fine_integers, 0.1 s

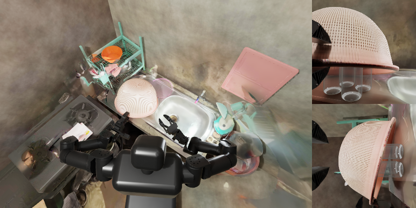R 426 -57 197, 73 68 1, -68 73 0, 41. L 468 225 131, 90 -43 -3, -3 1 -100, 40. Camera -122 -47 1397, 49 3 -87, 7 -100 0
42561,-5723,19673,-5818,14844,5887,4097,46847,22489,13105,-9850,15536,-15070,3954

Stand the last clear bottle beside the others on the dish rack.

42551,-5694,19691,-5823,14836,5904,4092,46733,22935,12350,-9949,15547,-15006,3650
